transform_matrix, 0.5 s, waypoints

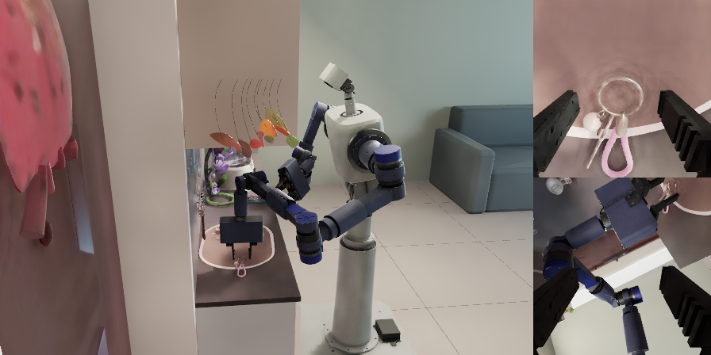R 310 128 203, 57 81 -17, -43 11 -89, 52. L 475 289 30, 0 -4 -100, -100 3 0, 51. Camera 534 1778 871, -9 -93 -34, -100 10 0
right matrix: 0.703 -0.432 0.565 0.310 -0.579 0.113 0.807 0.128 -0.412 -0.895 -0.171 0.203; gripper: 0.052
left matrix: -0.029 -1.000 -0.002 0.475 -0.999 0.029 -0.044 0.289 0.044 0.000 -0.999 0.030; gripper: 0.051

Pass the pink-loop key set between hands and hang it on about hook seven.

right matrix: 0.703 -0.431 0.565 0.310 -0.581 0.111 0.807 0.128 -0.411 -0.895 -0.172 0.203
left matrix: -0.037 -0.999 -0.003 0.474 -0.998 0.037 -0.044 0.288 0.044 0.002 -0.999 0.017; gripper: 0.008
